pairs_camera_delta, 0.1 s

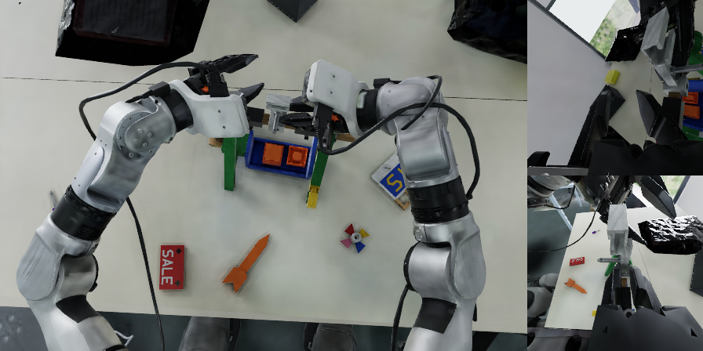R 28 -80 652, -86 -3 52, 18 -96 24, 10. L -11 -128 630, 78 -46 43, 19 82 54, 33. Camera 834, 0 -24 -97

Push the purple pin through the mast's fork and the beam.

R: position x=+1 y=+1 z=+4 rotation rx=-0.8 ry=+0.6 rz=+0.4 grip=-10 | L: position x=-39 y=+24 z=-1 rotation rx=+2.4 ry=-4.2 rz=+0.7 grip=-3
